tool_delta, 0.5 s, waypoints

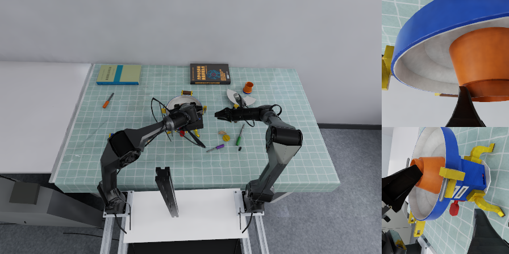R 149 810 562, -85 47 24, 52 83 20, 27. L -17 773 579, -10 71 70, -99 1 -16, 47. Camera 968, 1 85 52, 100 -2 0

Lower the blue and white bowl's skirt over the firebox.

R500500500499500499501 L501502502498500501455
